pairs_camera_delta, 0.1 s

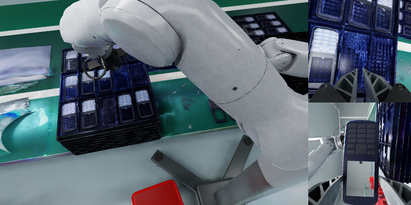R 170 -129 672, -98 16 -10, 1 56 83, 51. L -130 -118 736, 15 23 96, 92 -39 -5, 8. Camera 762, -1 -56 -83

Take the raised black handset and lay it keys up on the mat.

R: position x=+0 y=+0 z=+0 rotation rx=+0.0 ry=+0.0 rz=-0.1 grip=-14 | L: position x=-30 y=+2 z=+5 rotation rx=-3.0 ry=-4.7 rz=+7.4 grip=-1
